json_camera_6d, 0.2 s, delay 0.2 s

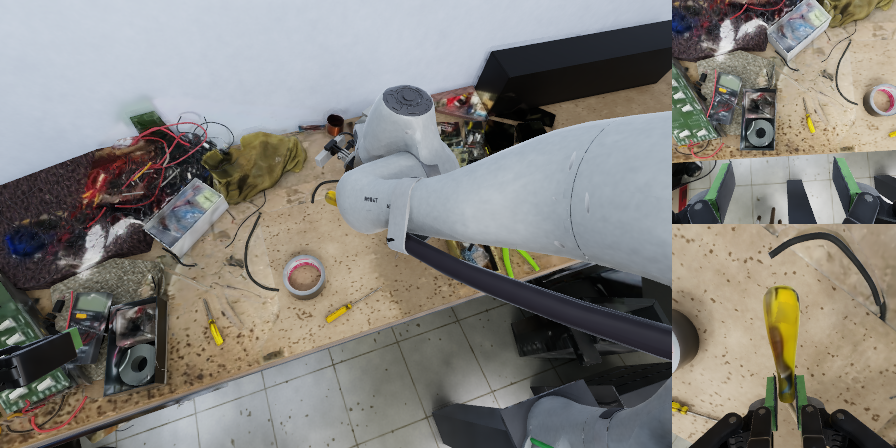R 52 -37 753, -14 38 91, 58 -72 39, 18. L -338 139 363, -13 -1 99, 96 -26 13, 88. Camera 775, 0 -45 -89
{"right": {"position": [0.052, -0.037, 0.753], "rotation": [-0.807, -0.579, 0.121, 0.575, -0.722, 0.385], "gripper": 0.018}, "left": {"position": [-0.338, 0.139, 0.363], "rotation": [-0.261, -0.965, -0.040, 0.956, -0.264, 0.126], "gripper": 0.088}}

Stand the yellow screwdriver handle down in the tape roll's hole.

{"right": {"position": [-0.004, 0.023, 0.677], "rotation": [-0.441, -0.726, 0.528, 0.896, -0.393, 0.207], "gripper": 0.000}, "left": {"position": [-0.338, 0.139, 0.362], "rotation": [-0.261, -0.965, -0.040, 0.956, -0.264, 0.126], "gripper": 0.088}}
